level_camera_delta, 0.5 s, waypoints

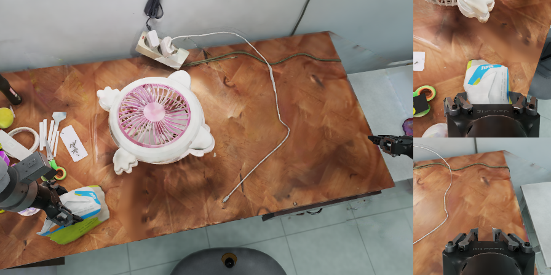R 493 689 286, -14 82 56, 99 9 12, 27. L -279 817 117, 28 96 -2, 57 -18 -80, 80. Camera 870, 7 93 37, 100 -8 0

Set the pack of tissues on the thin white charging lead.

R500500500500500500501 L519459503501500499459
